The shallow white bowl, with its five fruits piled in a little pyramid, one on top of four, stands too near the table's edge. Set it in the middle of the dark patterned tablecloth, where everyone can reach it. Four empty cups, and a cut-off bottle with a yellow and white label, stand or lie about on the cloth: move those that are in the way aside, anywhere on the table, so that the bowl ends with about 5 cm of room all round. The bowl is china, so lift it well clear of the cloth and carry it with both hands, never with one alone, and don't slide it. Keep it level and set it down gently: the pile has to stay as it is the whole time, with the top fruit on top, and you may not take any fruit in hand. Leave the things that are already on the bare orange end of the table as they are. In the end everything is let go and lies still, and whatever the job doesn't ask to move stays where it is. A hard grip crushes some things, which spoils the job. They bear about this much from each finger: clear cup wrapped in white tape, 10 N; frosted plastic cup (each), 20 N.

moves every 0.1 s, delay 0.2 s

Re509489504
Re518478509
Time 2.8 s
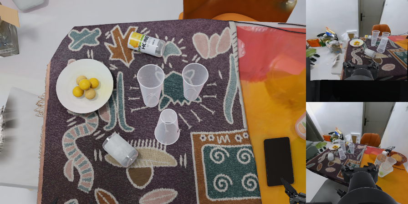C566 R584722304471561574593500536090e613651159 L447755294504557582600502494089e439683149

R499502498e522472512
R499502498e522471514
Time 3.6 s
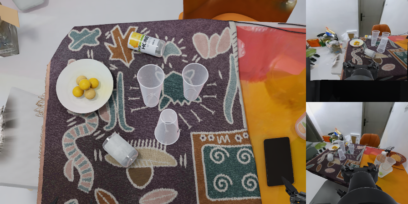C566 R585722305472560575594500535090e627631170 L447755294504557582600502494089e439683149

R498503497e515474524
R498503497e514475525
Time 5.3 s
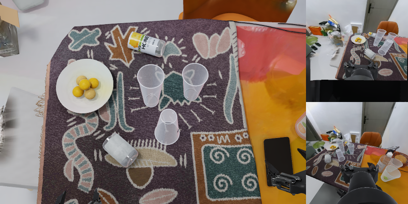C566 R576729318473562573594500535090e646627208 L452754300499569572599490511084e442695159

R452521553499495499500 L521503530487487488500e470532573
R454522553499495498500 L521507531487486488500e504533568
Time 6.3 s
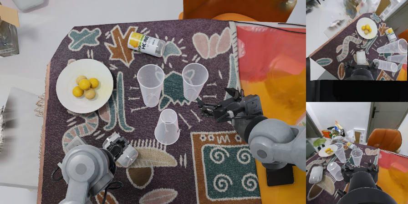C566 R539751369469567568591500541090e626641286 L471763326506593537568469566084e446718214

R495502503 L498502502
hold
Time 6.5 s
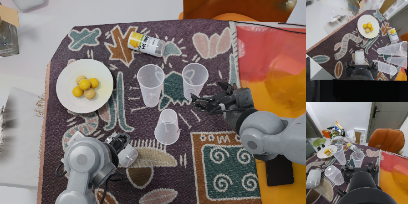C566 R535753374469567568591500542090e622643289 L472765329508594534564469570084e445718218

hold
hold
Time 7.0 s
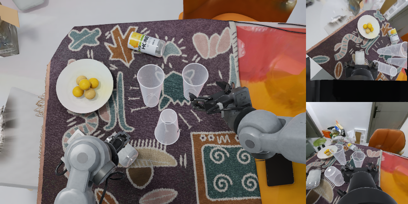C566 R535753374469567567591500542090e621643290 L472766329508594534564469570084e445717219

R486524523 L502535511499499500500e476496513
R488521520500499500495 L499531509499499501495
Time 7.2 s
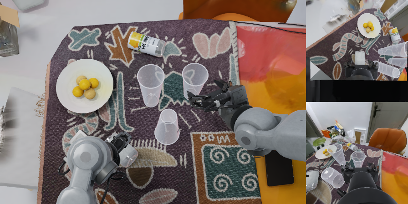C566 R533758378469567567591500542090e616646293 L474772331508593535563468570084e442717220

R490517515500499500495 L502524507499500500495
R495509509500500500494 L501512503500500500494e488497508
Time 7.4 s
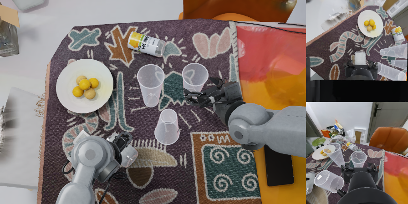C566 R531762382468567567591500542090e613649295 L473777333508594534563469571083e439716222

R497503503500500500494 L500503501500500500494e488497505
R498499501500500500494 L499500501500501501494
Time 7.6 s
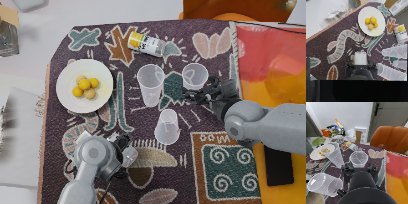C566 R530764384468567567590500543086e611650297 L474782334508594534563469571079e438716224

R499499500500500500494 L501499502500500500494
R500499500501500500494 L501499501500500500494
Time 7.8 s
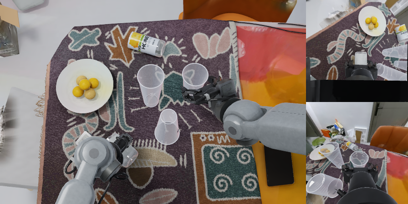C566 R530765385468567567590500543082e610651297 L473782334507594534563469571075e436716224

R500499501501500500494 L501499501500500500494
R499500500500500500494 L501499501500500500494
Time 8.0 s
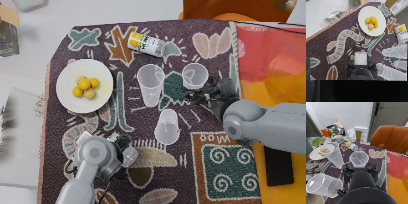C566 R530765385468567567590500543079e610651297 L473782334507594534563469571071e436716225

R500500500500500500494 L501499501500500500494
R500500500500500500494 L500499501500500500494
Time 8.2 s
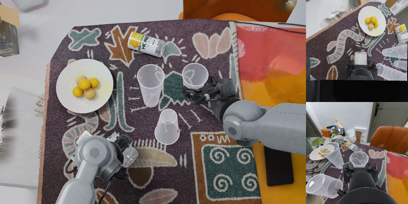C566 R530765385468567567590500543074e610651297 L474782334507594534563469571066e436716225

R500500500500500500494 L500499501501500500495
R500500500500500500495
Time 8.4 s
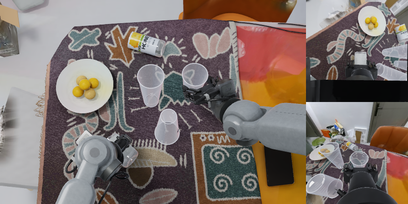C566 R530765385468567567590500543071e610651297 L473782334507594534563470571063e436716225

hold
hold
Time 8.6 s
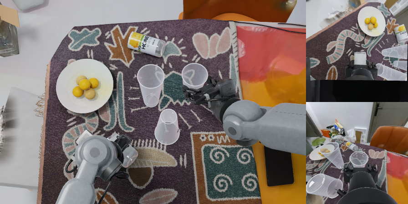C566 R530765385468567567590500543070e610651297 L474782334507594534563469571061e436716225

R500500500500500500507
hold
hold
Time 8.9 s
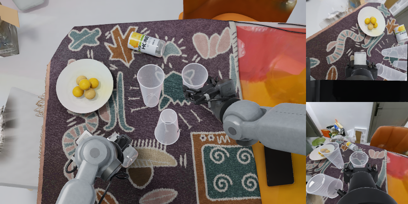C566 R530765385468567567590500543070e610651297 L474782334507594535563469571061e436716225

R500490501 L500491499500501500500
R501480502 L499482498
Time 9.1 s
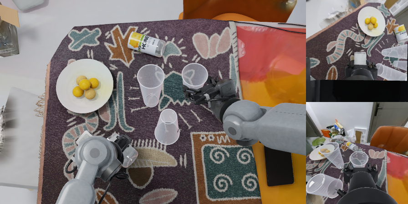C566 R530765385468567567590500543070e610651297 L474782334507594535563469571061e436716224

R508476518501503500500 L493479489500504500500e474493497
R516479531501504500500 L486481480500506500500e461489489
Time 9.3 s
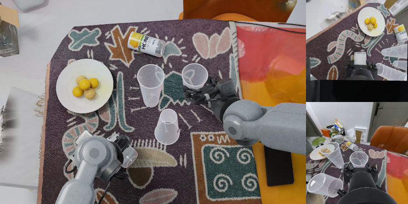C566 R530763384468567567590500543070e610650297 L473780334507594534564469571061e435715224

R524488544501505500500 L477491470500508501500
R529495551501506500500 L479499463500510500500
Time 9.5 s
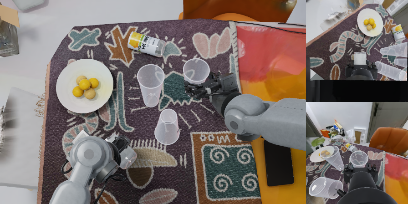C566 R531759388470567567591500541070e611648297 L471776331509594534566469569061e430714223

R523508540501505500500 L482512471500507500500
R513519525 L489519484500504500500e474487489
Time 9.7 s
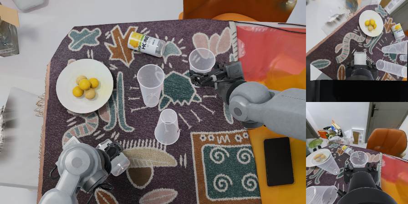C566 R536758397472567568593500538070e610648297 L467775324510594533570469564061e422711218

R504522509 L496519492e480490500
R501516503 L496515497
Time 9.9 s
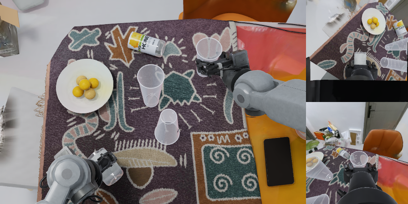C566 R541759404474567570594500535070e608649299 L464777319512594533573469561061e417709214

R498508500500500500519 L501506501500500499523
R499503500500500500519 L499502501500500500523
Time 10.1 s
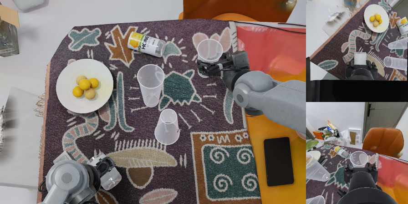C566 R542764406474567570594500535070e606652299 L463781318512594532574470560061e413707213

R499500501500500500514 L499500501500500500516
hold
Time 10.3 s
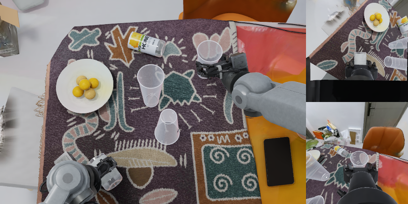C566 R542765405474567570594500535080e605653299 L463782318513594532574469560073e413707214

hold
hold
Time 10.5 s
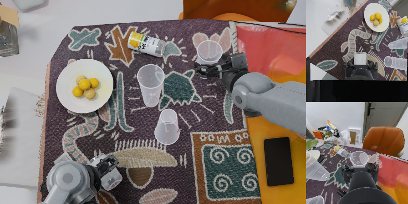C566 R542765406474567570594500535088e605653299 L463782318513594532574469560083e413707214

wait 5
R502492494 L500488499501501501500
R504484489501498500500 L499477497
R506475479501496501500 L502460498503503502500
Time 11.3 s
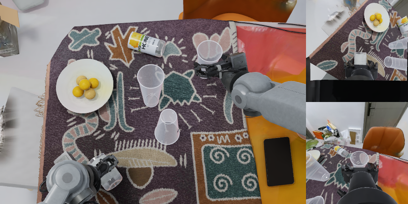C566 R541765405474567570594500535088e606653299 L463781318512594532574470560083e413707214

R509470471501494501500 L504451499505505503500e481489504
R501475460502491501500 L516451514509509506500e486492520
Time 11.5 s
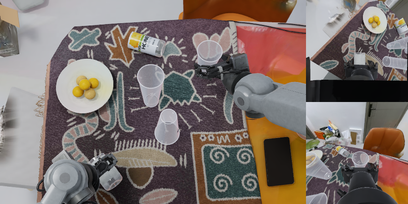C566 R541761402472567569593500537088e609650298 L462776317511594533575470559083e411706214

R494483453502489501500 L524457528511513509500
R486495447501487502491 L535465538512515510506
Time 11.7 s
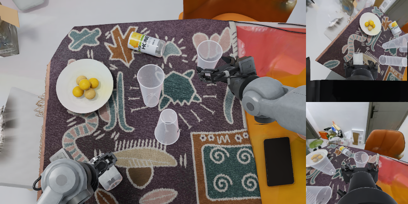C566 R542755396468566568591500542088e616646294 L463766318509593536578470555083e408704215

R482499447502486502491 L537471545514516512506
R482503446502486502494 L540474546514516512500e508496552
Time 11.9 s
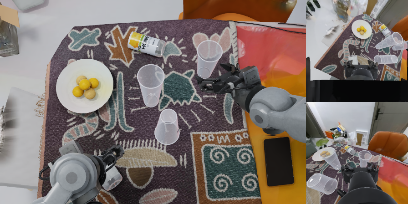C566 R539753386461564566586500550087e621644290 L468758325507590543585472544084e409704222

R480504445501486502500 L539475545513516512500e505490554
R481506445501486502500 L536475547513516513500
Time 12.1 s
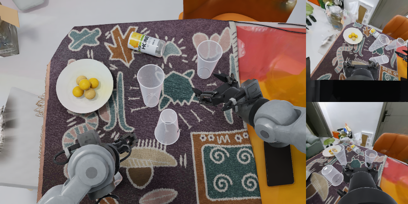C566 R534752376454562563581500559081e624643287 L476752334504585552592476531088e412705231

R479505445502485502500 L537477547513516512500
R482505449501487501500 L531488545513515511500e506483544
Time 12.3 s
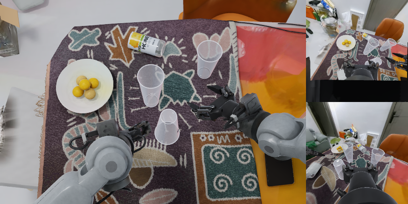C566 R529752365446560559574500568081e626643284 L483746344503580560597483518089e413703242

R484504454501489502500 L525497544512514511500e501479542
R488502467501492502500 L511508533508510509500
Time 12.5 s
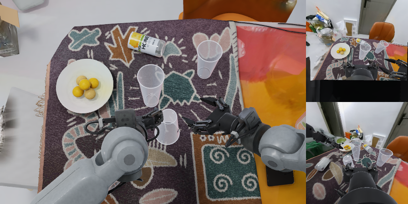C566 R525753355440559554566499575081e628643282 L491742354505574567599489505089e416701251

R493504475500494500500 L505514522504506506500
R496501488500497500500 L500512510501502503500
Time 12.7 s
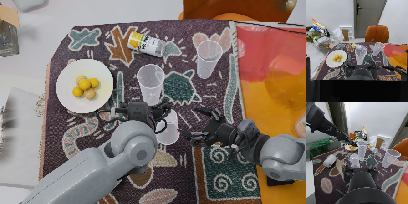C566 R521754347435557550560499580081e629643281 L495742362506569573600496495089e416697258

R499500495 L501503503e498494507
Le497495505
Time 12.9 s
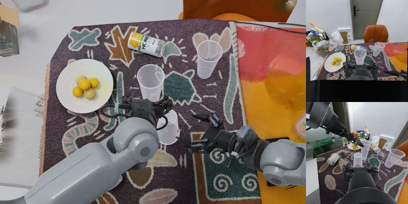C566 R520754343433557547557499582081e629643281 L496744366506567574600500492089e417696261

hold
hold
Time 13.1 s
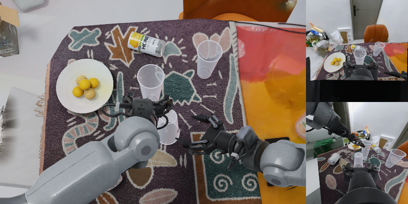C566 R520754342433557547557499582081e629643281 L496745366506567574600500492089e416695262

hold
hold
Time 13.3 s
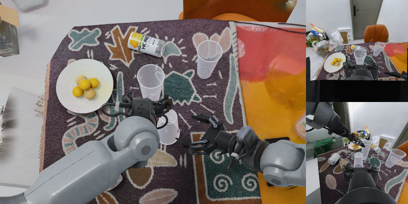C566 R520754342433557547557499582081e629644281 L496745366506567574600500492089e416695262

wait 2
R493507504 L501507507
R485513509 L502515515
R477518515 L501522524
R472521517 L500526528e512494518
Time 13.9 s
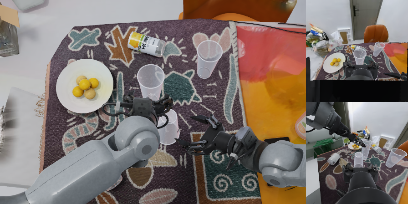C566 R519756343433557547557500582081e628645282 L496746368507567574600500491089e417695263

R475519515500499500495 L498523524500499501495e510493517
R479515511500499500495 L497518519500499501495
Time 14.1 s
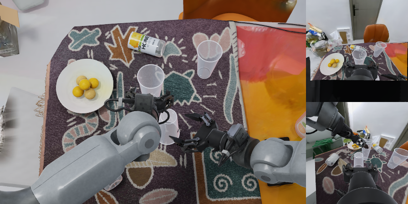C566 R515760346433557547558500582081e623648286 L497751373507567574600499491089e420694266

R489508507500500500493 L499510510500500500493
R495502502500500500493 L499503503500500500493
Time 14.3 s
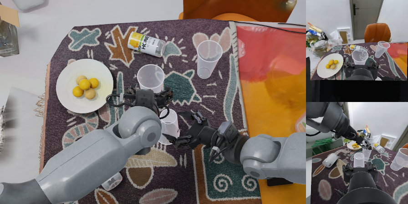C566 R510763349433558547557500582078e619651290 L497755377506567574600500492086e422693269

R499500502500500500493 L500500501500500500493
R500500502500500500493 L500500501500500500493
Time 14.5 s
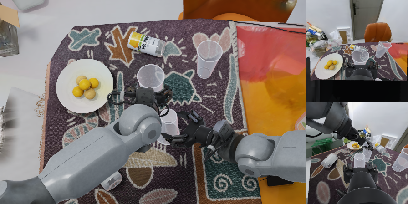C566 R508764350433558547557500582074e617652291 L497757379506567574600500492082e423693269

R500500502500500500493 L500500501500500500493
R500500502501500500493 L500500500500500500493
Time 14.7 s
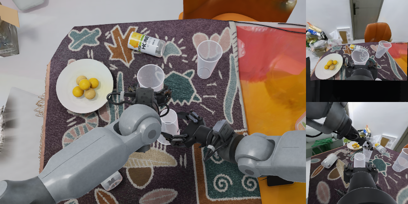C566 R508765350433558547557500582070e617652291 L497757379506567574600500492077e423693269

R500499502501500500493 L500500500500500500493
R500500501500500500493 L500500500500500500494
